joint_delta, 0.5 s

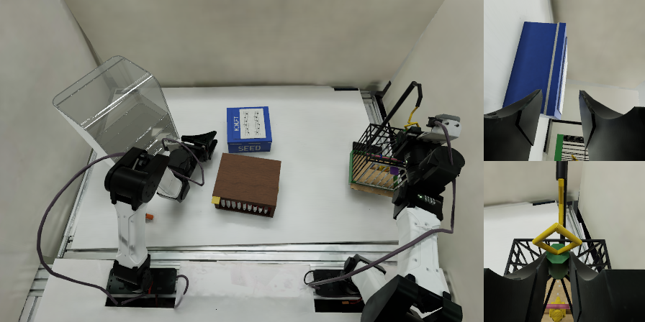R joints -29 60 40 15 -15 -1, 349 -441 283, 97 -22 -7, -22 -97 -1, 22. L joints -18 127 43 78 1 -91, 473 121 86, 95 -30 -10, 10 -1 99, 43. Camera -80 2 882, 50 1 -87, 1 -100 -1

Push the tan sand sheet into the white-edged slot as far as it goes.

R512528519516525503478 L500500500500500500501
